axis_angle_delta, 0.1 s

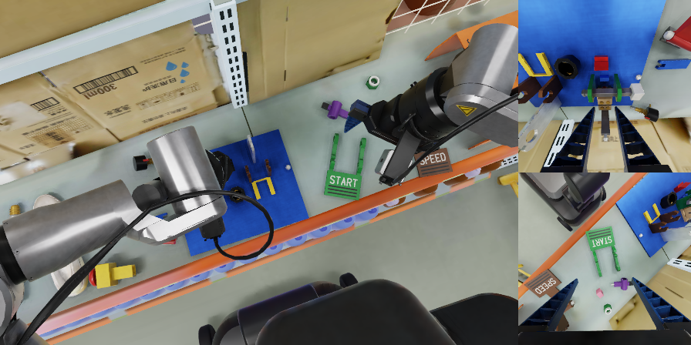R 328 -259 99, 5 22 -97, 64 74 20, 101. L 391 69 58, 23 0 -97, 2 100 0, 35. Camera 205 11 846, 18 -6 -98, -33 -94 0

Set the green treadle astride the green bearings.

right position: -0.5 -1.6 0.0; rotation: -0.71 0.04 0.70 3.5
left position: 0.0 0.0 0.0; rotation: -0.19 0.45 0.87 0.1; gripper: 3.5
